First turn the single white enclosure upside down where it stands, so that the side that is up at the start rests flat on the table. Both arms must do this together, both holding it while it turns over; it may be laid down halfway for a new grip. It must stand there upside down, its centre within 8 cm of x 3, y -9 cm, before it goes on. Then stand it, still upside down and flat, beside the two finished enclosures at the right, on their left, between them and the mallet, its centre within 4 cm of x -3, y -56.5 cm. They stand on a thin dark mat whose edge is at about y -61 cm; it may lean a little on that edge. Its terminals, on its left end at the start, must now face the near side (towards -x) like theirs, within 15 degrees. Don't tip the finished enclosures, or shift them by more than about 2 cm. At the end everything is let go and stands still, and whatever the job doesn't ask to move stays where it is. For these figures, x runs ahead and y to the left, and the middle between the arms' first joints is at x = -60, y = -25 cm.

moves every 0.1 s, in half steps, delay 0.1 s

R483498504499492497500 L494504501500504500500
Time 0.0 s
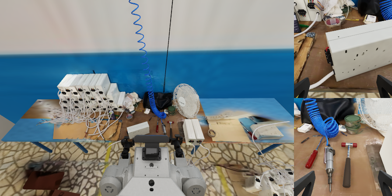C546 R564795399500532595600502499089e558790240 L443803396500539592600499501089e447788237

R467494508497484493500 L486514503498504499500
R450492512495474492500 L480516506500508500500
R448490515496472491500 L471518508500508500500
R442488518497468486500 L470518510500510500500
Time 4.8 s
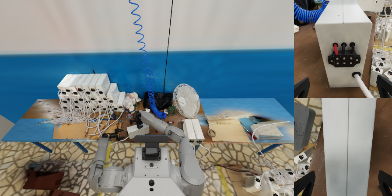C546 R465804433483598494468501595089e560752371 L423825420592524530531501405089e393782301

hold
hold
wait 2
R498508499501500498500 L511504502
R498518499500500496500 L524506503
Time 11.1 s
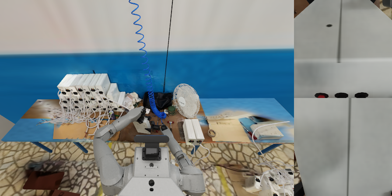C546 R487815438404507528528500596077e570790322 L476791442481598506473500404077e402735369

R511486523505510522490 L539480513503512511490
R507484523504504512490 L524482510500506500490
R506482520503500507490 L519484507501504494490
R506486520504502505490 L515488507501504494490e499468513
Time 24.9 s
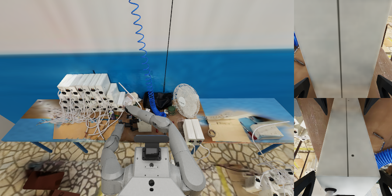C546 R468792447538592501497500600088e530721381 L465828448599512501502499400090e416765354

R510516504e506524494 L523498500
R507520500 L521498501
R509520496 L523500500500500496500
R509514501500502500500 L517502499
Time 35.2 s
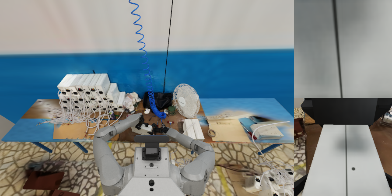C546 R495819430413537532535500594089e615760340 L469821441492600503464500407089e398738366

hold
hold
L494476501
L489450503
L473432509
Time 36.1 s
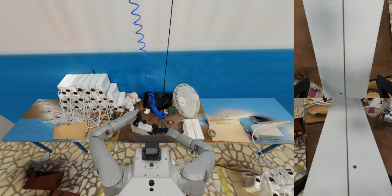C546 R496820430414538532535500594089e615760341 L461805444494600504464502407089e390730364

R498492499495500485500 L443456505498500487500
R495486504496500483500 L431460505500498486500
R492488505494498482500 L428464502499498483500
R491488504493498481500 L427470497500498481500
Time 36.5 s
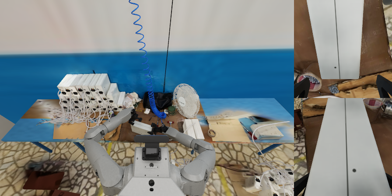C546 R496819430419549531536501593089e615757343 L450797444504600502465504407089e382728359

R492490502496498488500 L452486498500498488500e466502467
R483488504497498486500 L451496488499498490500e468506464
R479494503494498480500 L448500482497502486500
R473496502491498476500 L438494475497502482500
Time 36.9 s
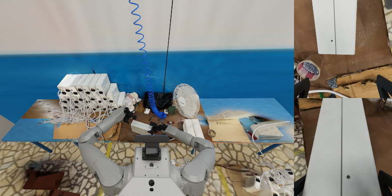C546 R496819431426561528536501593089e614754347 L441794443514599502464507407089e373726351

R457486513493498477500 L416494476498496485500
R452490517493498477500 L418496477501496487500
R450490516494498482500 L438502475500498488500
R456500510496498488500 L455506474498500492500
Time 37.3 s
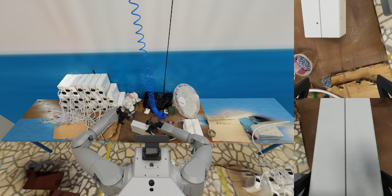C546 R488817433435572524535500594089e607753354 L425792440523597503468511406089e366724343

R468502511498500492500 L467506477497500493500
R477508507497500493500 L478502482499500494500
R481506505 L483502485
R483506504499498494500 L484502488500500496500
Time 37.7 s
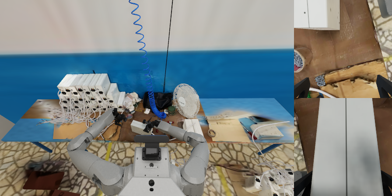C546 R483818435438575523535500594089e601752358 L420793436526597502468510406089e362723338

R481502505 L490502494
R481500505 L498500496
R481502505 L504500498
R483504504 L506500499
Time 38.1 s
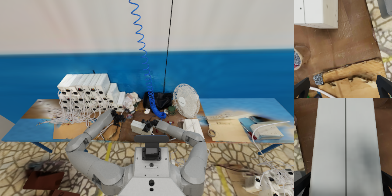C546 R480818436439576523535500594089e599753359 L418793436527596502468511406089e361723336

R485504505 L506500499
R488502500498500499460 L504502498
R494500499499500497460 L503500499
R498502499499500497460
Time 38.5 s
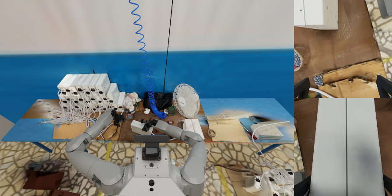C546 R479818436439576522535500594078e597753360 L419793435528596502468511406089e361723336

R498502499501500498460
R498502499501500498460
hold
hold
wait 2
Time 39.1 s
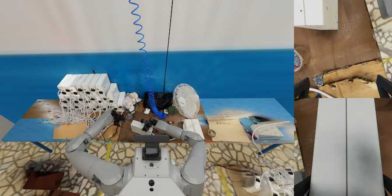C546 R479818436439576522535501594078e597753360 L419793436528596502468511406089e361723336

hold
hold
R500476500
R501450503
R502422501
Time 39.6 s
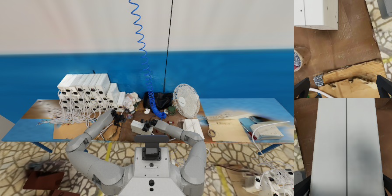C546 R479818435442578523536499593078e598752360 L419793436528596502468511406089e361723336

R499394506
R492400516503498511490
R481410531507498516490e508468517
R470418533510498518490e501474517
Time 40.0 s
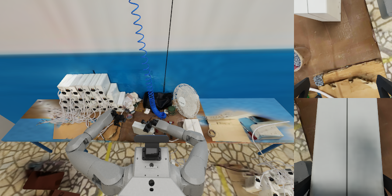C546 R484816432447583520537501593077e600750360 L419793436528596502468511406089e361723336

R467418531508496517490
R468420529508496517490
R467424527508496517490
R471434524508498514490
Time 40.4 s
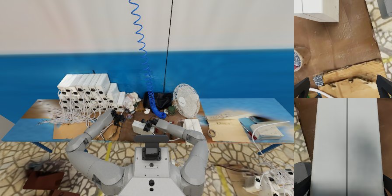C546 R482811434445581520536501593077e600748362 L419793436528596502468511406089e361723336

R481456516505498510490
R491482504
R498502496
R501510491
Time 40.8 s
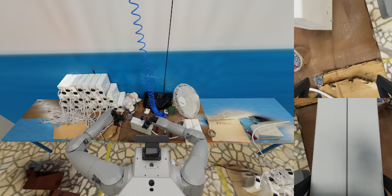C546 R480804437441577523535499594077e600747363 L419793436528596502468511406089e361723336

R501508494
hold
hold
R500496504
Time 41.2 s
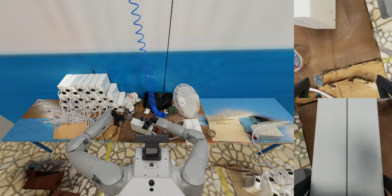C546 R480806435441578522535501594077e601747362 L419793436528596502468511406089e361723336

R501496503
R501496503
R501496503
R499496502
R519482500500504500490
R537468497500508500490
R558462494500512500490
R574468494501516498490
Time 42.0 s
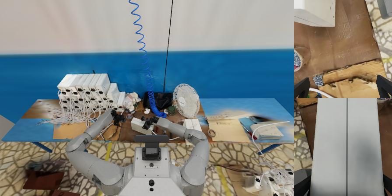C546 R483800434440577523538502593077e605745360 L419793436528596502468511406089e361723336

R563490497500512496490e551476482
R567502490498514496490e552474480
R572500486499516497490
R567486483500516500490
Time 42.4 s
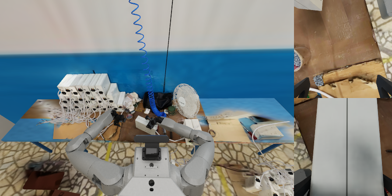C546 R496797433444577530548500588077e615742355 L419793436528596502468511406089e361723336

R572490486501520498490
R578500487500522496490e555482461
R582506482499522497490e557474460
R584506482499522497490
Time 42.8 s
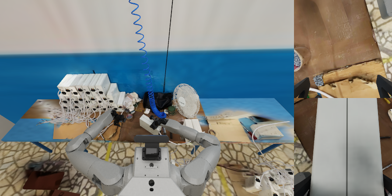C546 R509795430449577537560502580077e625741348 L419793436528596502468511406089e361723336

R584500486501524498490
R579498490504524498490
R578500487501524498490e546478456
R579504483501524498490e546474456
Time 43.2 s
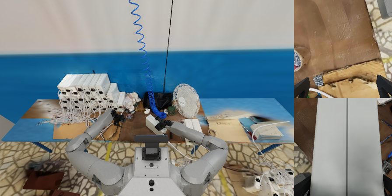C546 R524794428456577546573501568077e634738339 L419793436528596502468511406089e361723336

R578504485502522497490
R581504487502524497490
R586506490502528497490
R579506490502524497490
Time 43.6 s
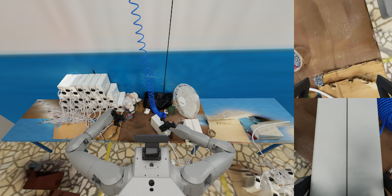C546 R536793425463577552584503555077e641734331 L419793436528596502468511406089e361723336

R580506488501524494490
R585506489500526496490
R575504490502524497490
R575504492502522497490
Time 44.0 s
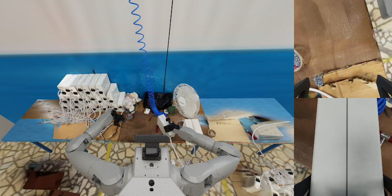C546 R550794423474578557592503539077e646732324 L419793436528596502468511406089e361723336

R582504492501526494490
R577504494501522494490
R583506495503524492490
R589506496504526493490
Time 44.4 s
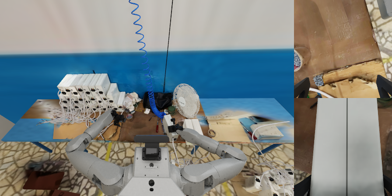C546 R562794421484578560597503522077e650729318 L419793436528596502468511406089e361723336

R578504496503522495490
R580516496501522494490
R581524498501522494490
R577526498503520492490
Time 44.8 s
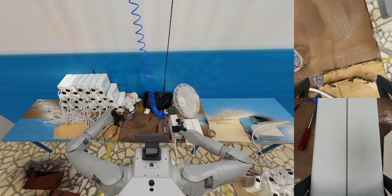C546 R574795421494578563600504505077e653726313 L419793436528596502468511406089e361723336

R558536498501510491490
R535540500501502491490
R520540503501498491490
R513536498500498493490
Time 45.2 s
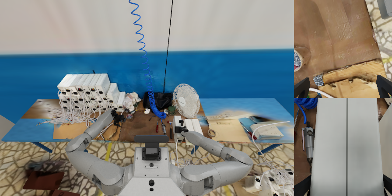C546 R581801421500578563600502498077e653727311 L419793436528596502468511406089e361723336

R508532498501496494490
R512526500501496494490
R516524501503498492490
R522522502503498492490
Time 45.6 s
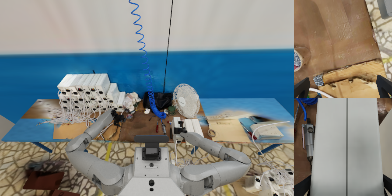C546 R579805420498578562600504498077e652729312 L419793436528596502468511406089e361723336

R521522501504498490490
R519522500501498491490
R517516499501498491490
R514512500501496491490
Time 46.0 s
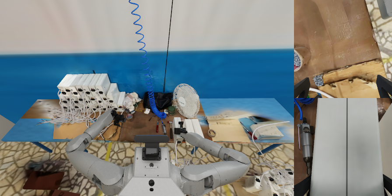C546 R581807421499578563600503497077e652729312 L419793436528596502468511406089e361723336

R513508498503496492490
R514508500503496492490
R514508500501496494490e503490502
R515508498500496493490
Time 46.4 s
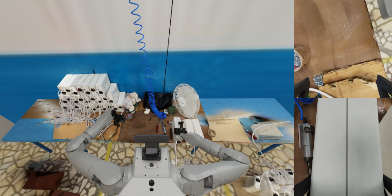C546 R580808420499578563600503498077e652729312 L419793436528596502468511406089e361723336

R516502501499498494490
R515494507
R509494508
R503498502
